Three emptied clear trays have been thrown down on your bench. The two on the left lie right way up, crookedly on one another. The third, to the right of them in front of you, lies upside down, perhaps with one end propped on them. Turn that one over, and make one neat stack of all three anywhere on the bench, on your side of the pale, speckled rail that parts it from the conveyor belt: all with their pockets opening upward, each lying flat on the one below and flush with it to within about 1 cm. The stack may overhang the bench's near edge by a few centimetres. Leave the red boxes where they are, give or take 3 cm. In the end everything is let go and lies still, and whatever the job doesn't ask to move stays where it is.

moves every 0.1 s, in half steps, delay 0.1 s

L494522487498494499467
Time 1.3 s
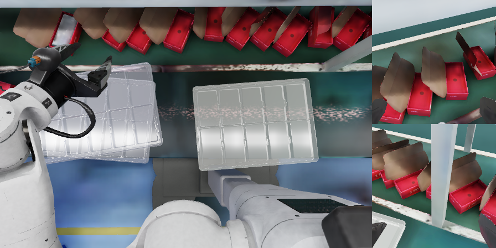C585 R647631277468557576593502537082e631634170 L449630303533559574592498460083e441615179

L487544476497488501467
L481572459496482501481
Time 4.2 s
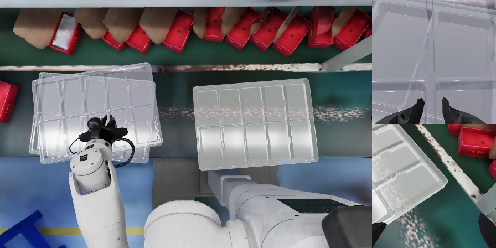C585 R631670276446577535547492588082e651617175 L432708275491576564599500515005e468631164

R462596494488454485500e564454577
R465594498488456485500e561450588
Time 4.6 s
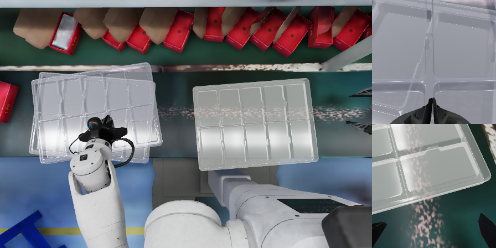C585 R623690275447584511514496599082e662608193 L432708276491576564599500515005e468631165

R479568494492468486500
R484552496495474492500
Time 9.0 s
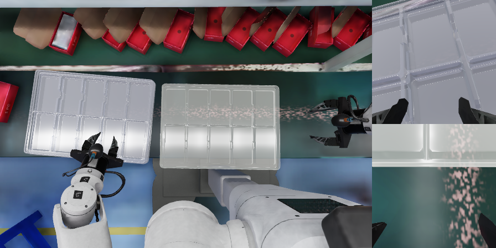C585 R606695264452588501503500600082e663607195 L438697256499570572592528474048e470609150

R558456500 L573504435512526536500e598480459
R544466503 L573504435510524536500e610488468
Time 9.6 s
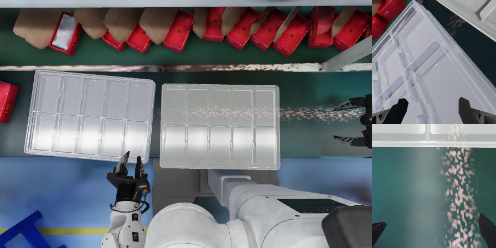C585 R614688264453588502503500600082e662606189 L460696240497555583558569457048e498603142

L564504441514520537500
L567502444514522537500
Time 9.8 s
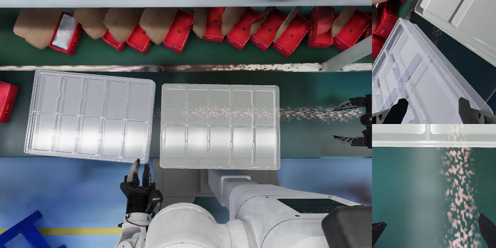C585 R614688264453588502503500600082e662606189 L467696235496549587543580457048e507603142

L579516448517522534500
L589528454522520534500
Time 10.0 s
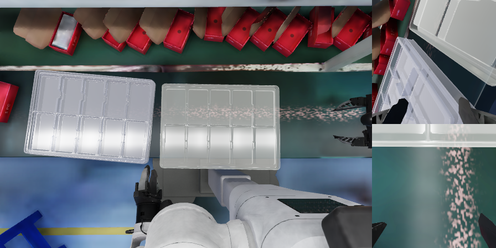C585 R615688264453588502503500600082e662606189 L475696229498542591527587460048e511603143

L601546473528514527500
L610558489533512521500
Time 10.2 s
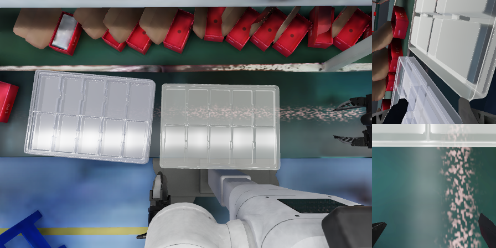C585 R615688264453588502503500600082e662606189 L485700225499532595513594468048e513608145

L600558500532510516500e474588531
Re504490506 L586554504529508513500e468590540
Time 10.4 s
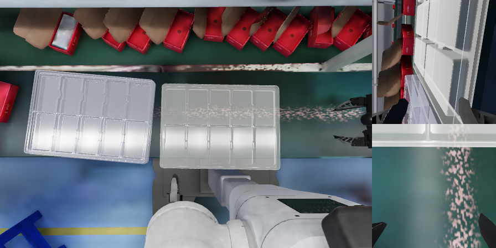C585 R615688264453588502503500600082e662605190 L495706225500520598506598480048e511616148

Re504490506 L569542504521508508500
L553534507515506506500
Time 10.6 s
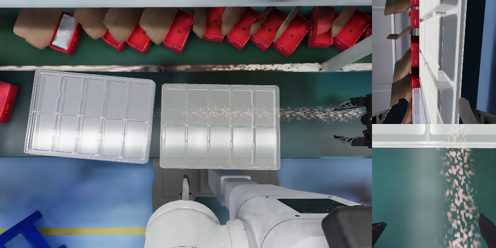C585 R615688264452588501503500600082e663605190 L503710224502512599502599488048e509623152

L523518506509504505500
L507508505
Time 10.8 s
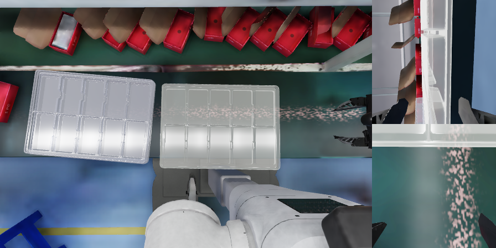C585 R615688264453588501503500600082e663604190 L506712225504509600500600491048e509627154

hold
hold
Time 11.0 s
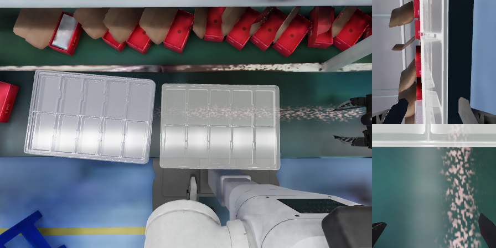C585 R615688264453588502503500600082e663604190 L506712225504509600500600491048e509628155

hold
L509506512504500499500
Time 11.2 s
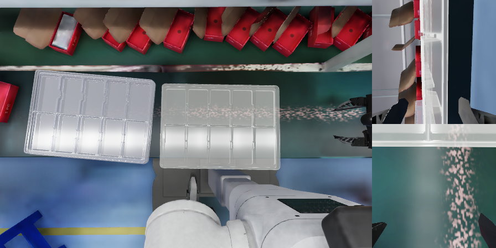C585 R615688264453588502503500600082e663604190 L506712225504509600499600491048e509628155

L519510524509500499500
L515508540509500499500
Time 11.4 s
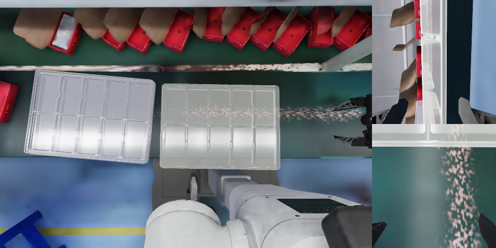C585 R615688264453588502503500600082e663604190 L507713227504506600499600494048e509630157

L508504548509500499500
L503500544509498499500e484520515
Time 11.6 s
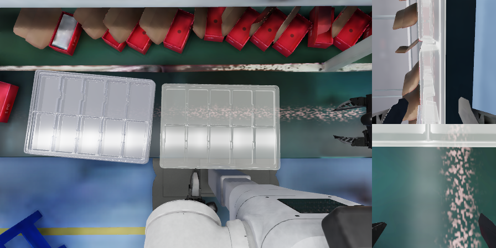C585 R615688264453588502503500600082e663604190 L508714231504503600500600497048e508633159

L503500539507498498500e481516512
L504482523503502499480
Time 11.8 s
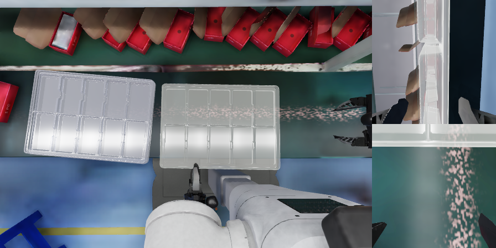C585 R615688264453588502503500600082e663604190 L508713235503500600500600500048e507634160

L502462511500502500480
L501448504500500500489
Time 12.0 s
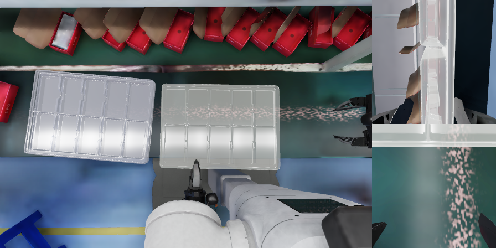C585 R615688264453588502503500600082e663604190 L508710237504500600500600500029e507632158

L503444503
L503450503
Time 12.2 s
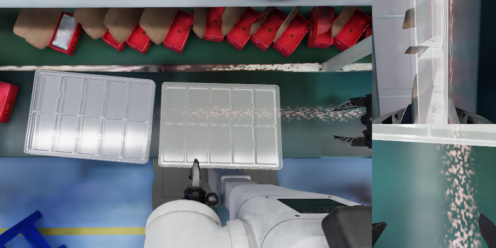C585 R615688264453588502503500600082e663604190 L508705238504500600499600500028e508628154

L501458503e488466474
L502476501500500500472e487480484
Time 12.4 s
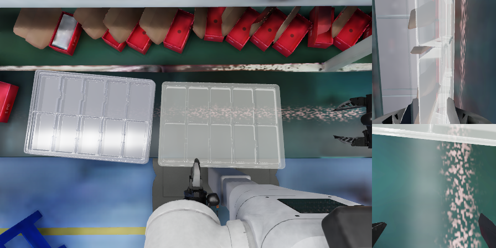C585 R615688264453588502503500600082e663604190 L508700239503500600500600500028e507625152

L503492497500502500472
L501500498500500500480
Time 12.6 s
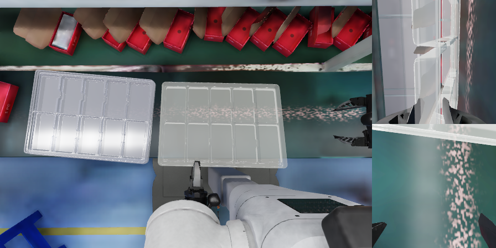C585 R615688264453588502503500600082e663604190 L509699239504500600500600500021e507624151

L501500498500500500480
L501500498500500500480
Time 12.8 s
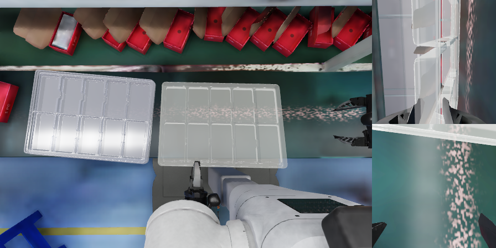C585 R615688264453588502503500600082e663604190 L509699238504500600500600500021e507623151

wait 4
L500474500
L500448500
L494418500503498497490
